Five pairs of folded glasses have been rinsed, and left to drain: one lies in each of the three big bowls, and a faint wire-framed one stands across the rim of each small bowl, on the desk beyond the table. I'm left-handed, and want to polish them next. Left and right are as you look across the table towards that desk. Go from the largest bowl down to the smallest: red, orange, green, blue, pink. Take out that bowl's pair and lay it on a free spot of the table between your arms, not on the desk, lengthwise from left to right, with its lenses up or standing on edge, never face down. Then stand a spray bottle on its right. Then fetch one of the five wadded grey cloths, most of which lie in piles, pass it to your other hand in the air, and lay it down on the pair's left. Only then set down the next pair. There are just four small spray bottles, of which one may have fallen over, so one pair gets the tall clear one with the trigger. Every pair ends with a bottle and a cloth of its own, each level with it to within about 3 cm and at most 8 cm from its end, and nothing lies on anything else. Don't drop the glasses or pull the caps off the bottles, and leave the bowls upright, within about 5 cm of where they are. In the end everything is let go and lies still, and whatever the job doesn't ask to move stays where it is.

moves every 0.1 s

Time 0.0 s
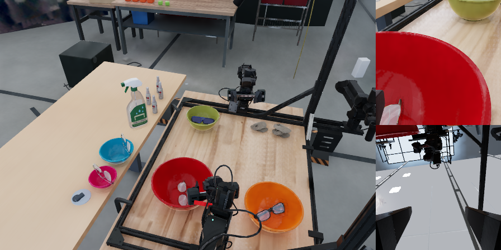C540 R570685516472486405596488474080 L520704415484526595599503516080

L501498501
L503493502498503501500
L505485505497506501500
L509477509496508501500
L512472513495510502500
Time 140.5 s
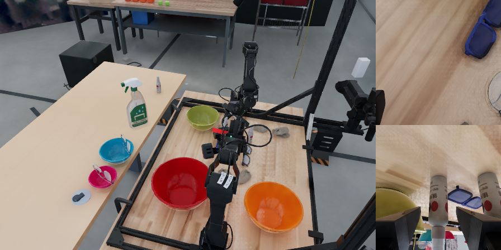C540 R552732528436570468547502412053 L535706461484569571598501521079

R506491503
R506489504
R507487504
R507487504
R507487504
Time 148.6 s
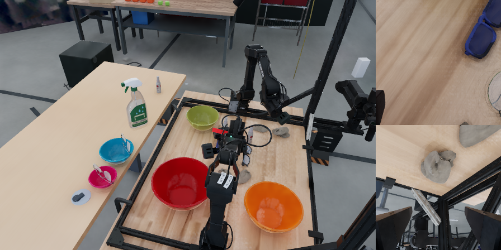C540 R621716525561577520471499596079 L535706461484569571598501521079

R498512500
R498515500
R498515499
R498514499
R499514500
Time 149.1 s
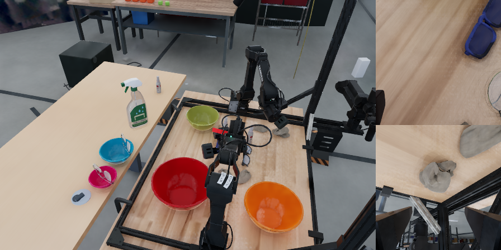C540 R620723525561577520471499596079 L535706461484569571598501521079

R500515500
R500516500
R501515500
R501514501
R502514501
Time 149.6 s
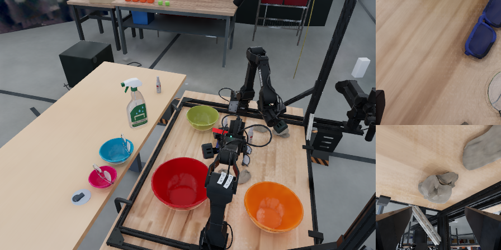C540 R621730525561577520470499595079 L535706461484569571598501521079

R503514501
R505514501
R505514502
R504514502
R504511501499500499500
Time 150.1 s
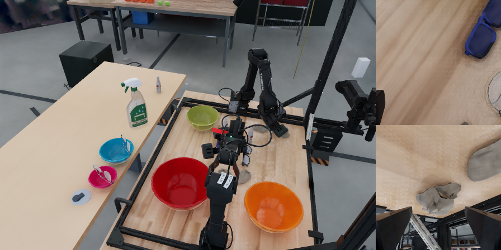C540 R623737526561577519470499595079 L535706461484569571598501521079

R506509501
R505506501
R504505501
R502502500500500500494
R500501502501500500494
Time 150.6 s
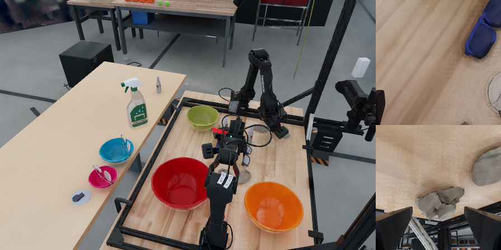C540 R624739526561577519470500595075 L535706461484569571598501521079

R500500500500500500488
R500500500500500500488
R500500500500500500488
R500500500500500500488
R500500500500500500488
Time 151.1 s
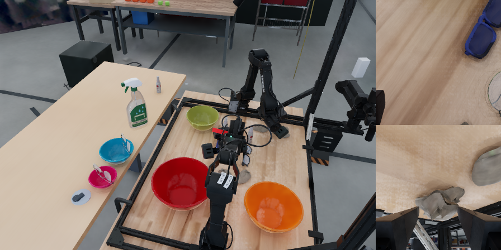C540 R624739526561577519470500595056 L535706461484569571598501521079

R500500500500500500488
R500500500500500500488
R500500500500500500488
R500500500500500500494
R500500500500500500494
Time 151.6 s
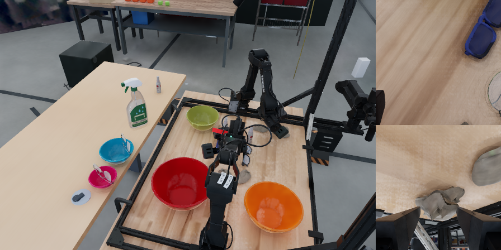C540 R624739526561577519470500595054 L535706461484569571598501521079

R500497500500500500494
R500494500500500500504
R500489500
R500486500
R500484500
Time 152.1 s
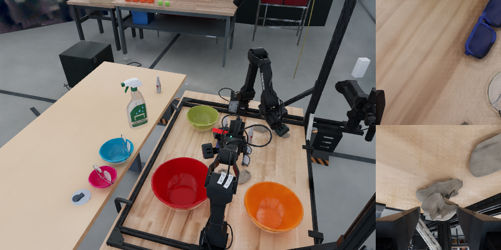C540 R624735526561577519470500595054 L535706461484569571598501521079

R500484500
R500485500
R500490500
R500489500
R500487500
